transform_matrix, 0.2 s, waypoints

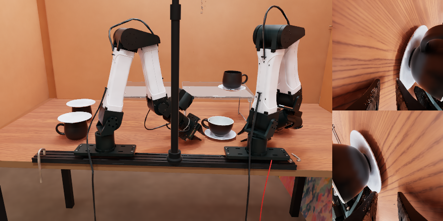R 163 -244 30, 47 64 -61, -47 -40 -79, 22. L 185 -83 19, 41 -66 -63, 31 -55 78, 22. Camera -806 8 443, 95 5 -31, 5 -100 0
right matrix: 0.748 -0.469 0.470 0.163 -0.655 -0.402 0.640 -0.244 -0.112 -0.786 -0.608 0.030; gripper: 0.022
left matrix: 0.858 0.311 0.409 0.185 0.513 -0.549 -0.659 -0.083 0.020 0.776 -0.631 0.019; gripper: 0.022

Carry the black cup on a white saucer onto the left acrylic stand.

right matrix: 0.769 -0.390 0.506 0.169 -0.639 -0.442 0.630 -0.243 -0.022 -0.807 -0.589 0.030; gripper: 0.023
left matrix: 0.859 0.309 0.408 0.185 0.511 -0.527 -0.679 -0.083 0.005 0.792 -0.611 0.026; gripper: 0.023
